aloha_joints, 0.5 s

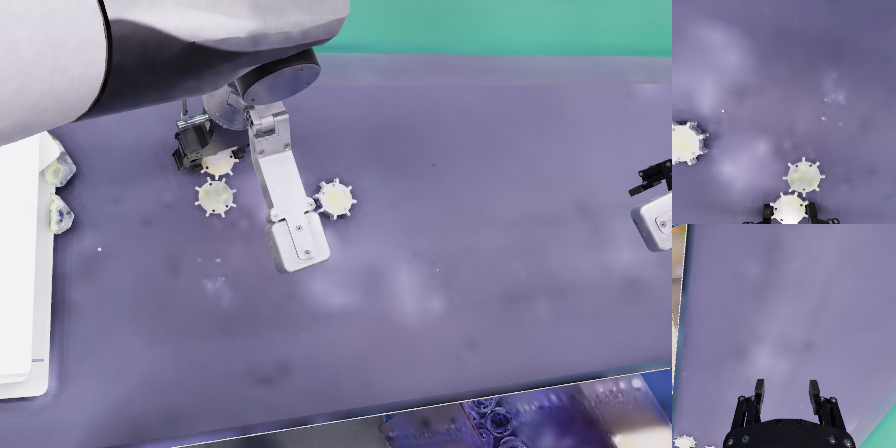R joints 120 89 -134 -118 -4 12 75, 286 -369 100, 0 0 -100, 95 30 0, 50. L joints -96 16 130 -83 -2 -10 -52, 406 76 13, 0 0 -100, -25 97 0, 40. Camera 166 185 697, 21 -30 -93, -15 -95 28
[-1.676, 0.279, 2.266, -1.443, -0.038, -0.171, -0.914, 0.57, 2.089, 1.559, -2.345, -2.068, -0.066, 0.216, 1.314, 0.72]

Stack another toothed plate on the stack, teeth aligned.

[-1.692, 0.278, 2.230, -1.479, -0.133, -0.035, -0.966, 0.47, 2.089, 1.559, -2.345, -2.068, -0.066, 0.216, 1.314, 0.70]
